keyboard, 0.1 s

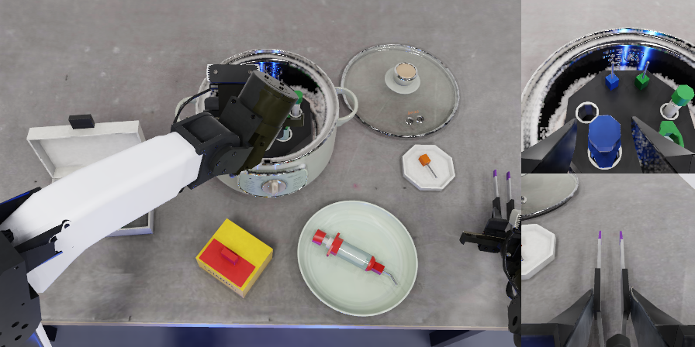R 405 713 299, 17 47 87, 98 0 -19, 28. L -24 590 429, 1 63 78, 100 0 -1, 43. Camera 754, 0 88 47, 100 0 0

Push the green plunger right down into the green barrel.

R> x1 L> d13 r19 w5 x8
